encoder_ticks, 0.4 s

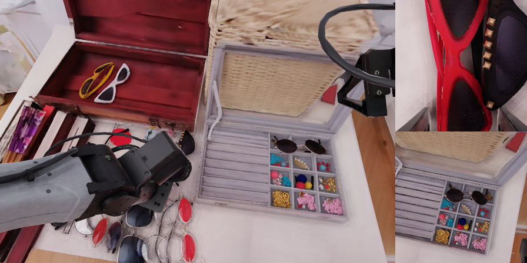R joints -12 77 98 -85 -6 -10, 275 -313 308, 46 5 -89, 10 -100 0, 98. L joints -61 106 62 -29 -11 -31, 244 8 19, 32 -13 -94, -38 -92 0, 52. Camera 72 -54 552, 50 -6 -86, -2 -100 6
1906,2924,3167,1086,1985,1930,98,1349,3252,2749,1720,1925,1700,52

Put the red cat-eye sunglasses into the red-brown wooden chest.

1906,2924,3167,1086,1985,1930,98,1349,3254,2748,1723,1925,1700,32
